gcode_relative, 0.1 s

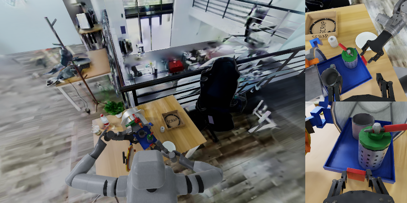R 358 -1 123, 58 69 -43, 77 -64 0, 40. L 370 132 285, 17 -79 -59, -98 -22 1, 72. Camera -65 -12 1292, 65 0 -76, -2 -100 -1

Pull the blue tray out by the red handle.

T1 G91 G1 X-8.0 Y-9.3 Z-0.2 A-0.7 B0.1 C0.3 S0.0
T2 G91 G1 X0.0 Y0.0 Z0.0 A0.0 B0.0 C0.0 S72.4
